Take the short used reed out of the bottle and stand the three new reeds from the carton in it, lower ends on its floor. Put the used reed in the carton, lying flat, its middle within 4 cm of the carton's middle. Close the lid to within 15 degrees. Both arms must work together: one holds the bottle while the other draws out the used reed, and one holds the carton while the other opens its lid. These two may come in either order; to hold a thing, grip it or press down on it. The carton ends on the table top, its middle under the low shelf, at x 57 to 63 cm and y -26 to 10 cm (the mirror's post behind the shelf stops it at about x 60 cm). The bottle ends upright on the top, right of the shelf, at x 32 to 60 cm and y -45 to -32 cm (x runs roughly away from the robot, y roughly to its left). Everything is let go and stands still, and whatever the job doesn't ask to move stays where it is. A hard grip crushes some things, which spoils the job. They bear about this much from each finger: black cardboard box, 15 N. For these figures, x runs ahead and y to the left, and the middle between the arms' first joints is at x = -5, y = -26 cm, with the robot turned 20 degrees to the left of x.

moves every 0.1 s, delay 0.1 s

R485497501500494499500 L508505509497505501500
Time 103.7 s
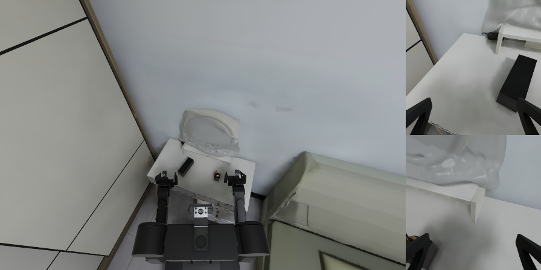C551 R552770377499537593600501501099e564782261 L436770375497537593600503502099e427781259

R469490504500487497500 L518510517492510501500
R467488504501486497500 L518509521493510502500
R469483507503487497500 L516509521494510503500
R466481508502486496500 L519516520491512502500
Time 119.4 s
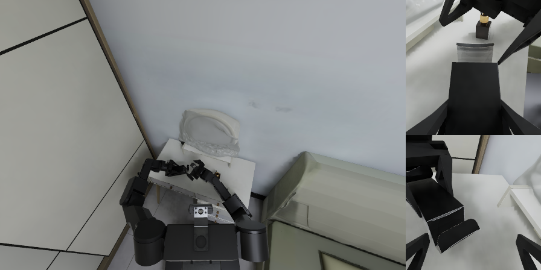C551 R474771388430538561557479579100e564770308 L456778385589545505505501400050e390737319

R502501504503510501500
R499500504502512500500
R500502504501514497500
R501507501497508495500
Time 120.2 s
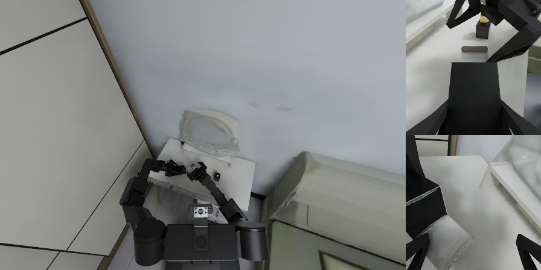C551 R479777390450545574573476564100e558774302 L456778385589546505505501400050e390737319

R504502504497502496500
R504501504497502496500
R503500505497501496500
R502497506498501497500
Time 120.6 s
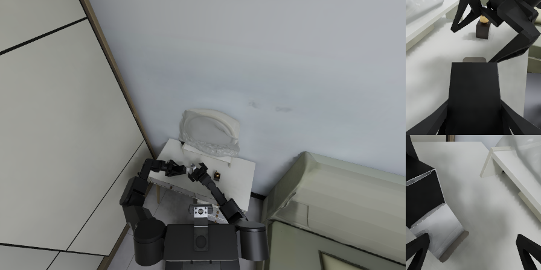C551 R481781389454553571573476564100e558774302 L456778385589546505505501400050e390737319

R500494507
R498492507e502495510
R497492507e502495509
R498493506
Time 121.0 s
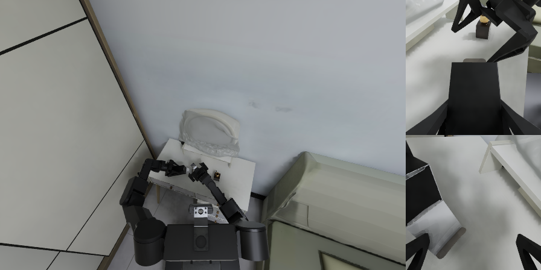C551 R482780390456555571574477564100e558774303 L456778385589546505505501400050e390737319

R500498504
R500503501
R500502501
hold
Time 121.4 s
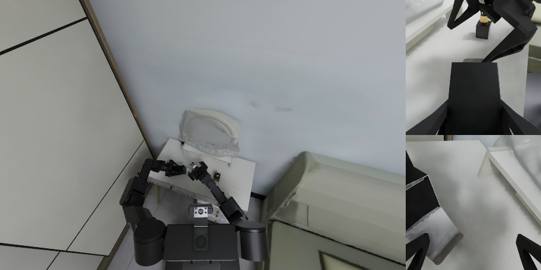C551 R481779391455554571573476564100e558773305 L456778385589546505505501400050e390737319

hold
hold
hold
hold
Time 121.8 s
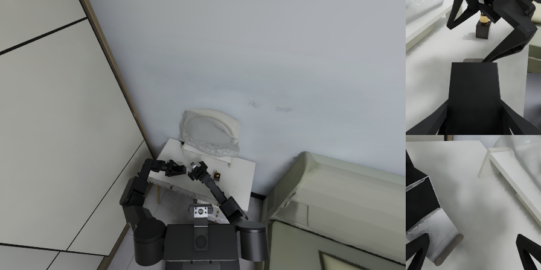C551 R481779391455554571573476564100e558773305 L456778385589546505505501400050e390737319

R506487495
R511474490
R512461489503499502500
R520468494503499503500 L506507500499500504500e498490505
R533477499503500502500 L511515500499499508500e500490507
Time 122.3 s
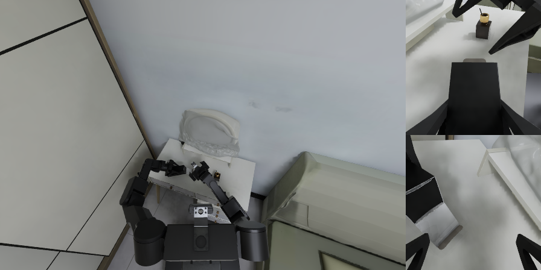C551 R484773387455556569572476566100e562772305 L456778385589545505506501400050e390737319

R543484503 L509522497499501513500
R527488501 L504510498499501507500
R524491499499500501495 L511511499500500507500
R528494496496498501495 L516517502500499511500
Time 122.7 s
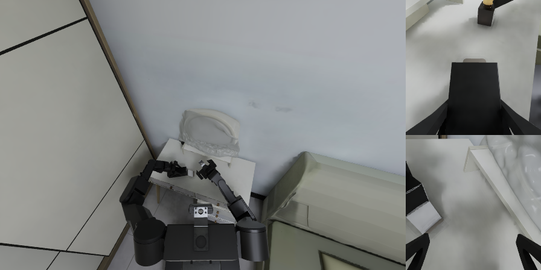C551 R496769388455556570572476565099e571770304 L458785386582557506508499400050e391735321

R533493501 L520515497499502508500e510501508
R528496502494498498495 L525515496499502507500
R516497497487493498495 L521519498499501511500
R521496503487494496495 L517512499500502505500
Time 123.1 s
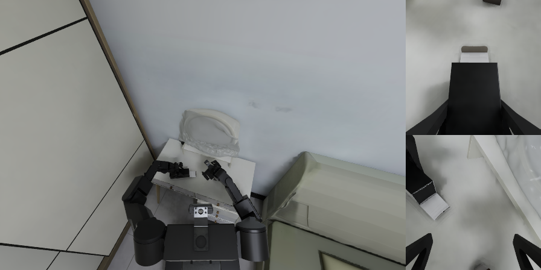C551 R505770385452565559567483572092e579767304 L462793386572569507511499401050e394736323

R529501506486495495495 L515507498
R528507503484495495495 L505505500
R525509502484495496495 L502503500
R525508503485495496495 L502502499499500501536
